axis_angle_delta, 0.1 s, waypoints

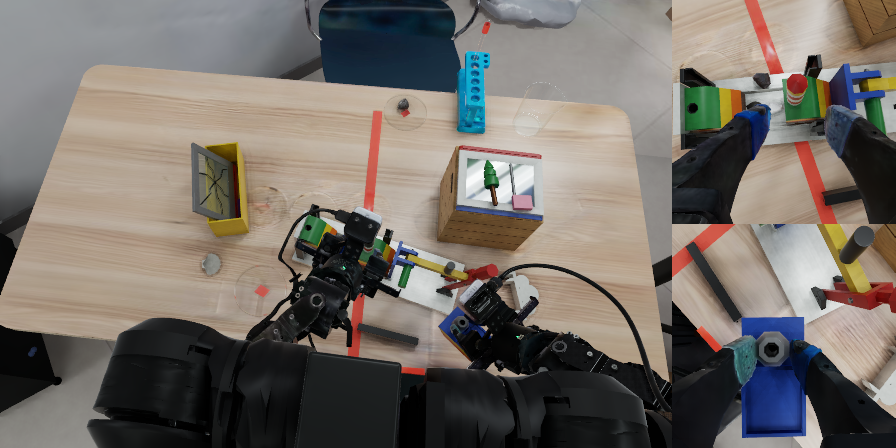R 161 -152 116, 36 44 -82, 77 -64 -1, 22. L 257 15 138, 66 -23 -71, -34 -94 -2, 38. Camera -6 22 863, 38 5 -92, 13 -99 0

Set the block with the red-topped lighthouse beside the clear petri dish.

right position: 0.0 0.0 0.0; rotation: 0.31 -0.86 0.39 0.6; gripper: 0.0
left position: 1.7 -0.7 -1.7; rotation: -0.44 -0.62 -0.65 0.6; gripper: 3.8
